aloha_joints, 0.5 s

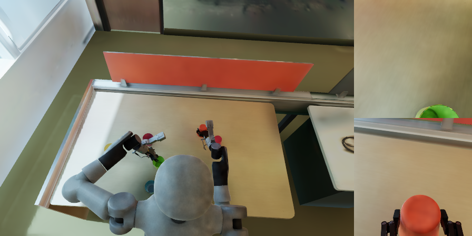R joints 16 5 -5 -91 1 44 10, 605 -152 126, 85 22 -48, 26 -97 0, 61. L joints -52 58 60 -106 -35 58 -49, 382 151 129, 8 -47 -88, -90 -41 14, 2. Camera -100 22 1344, 54 1 -84, 6 -100 3
[-0.903, 1.018, 1.054, -1.857, -0.619, 1.008, -0.847, 0.03, 0.273, 0.090, -0.082, -1.595, 0.016, 0.762, 0.173, 0.88]

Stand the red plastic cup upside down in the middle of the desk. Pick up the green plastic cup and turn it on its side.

[-0.919, 1.025, 1.074, -1.859, -0.632, 1.005, -0.835, 0.00, 0.520, 0.024, -0.179, -1.233, 0.076, 0.638, 0.042, 0.66]
